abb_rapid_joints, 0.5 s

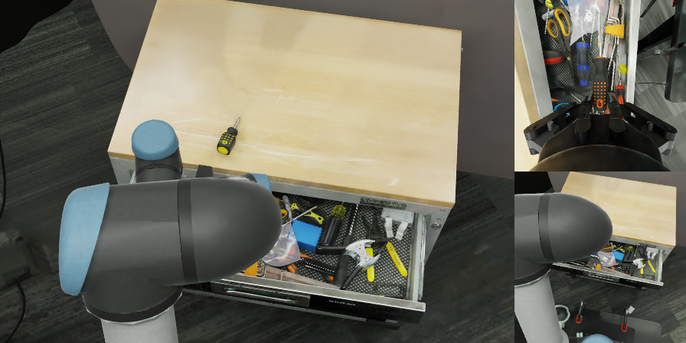R joints -164 -63 119 -145 -91 106, 456 261 -21, -1 -3 -100, -100 1 1, 29. Camera -178 -24 1294, 51 10 -86, 19 -98 0
MoveAbsJ [-164.3,-62.5,118.8,-145.3,-91.4,106.4], vmax, fine, tool0;
g_MoveTo 28.6;

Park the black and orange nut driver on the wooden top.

MoveAbsJ [-162.7,-64.3,100.0,-123.5,-97.8,106.7], vmax, fine, tool0;
g_MoveTo 0.1;
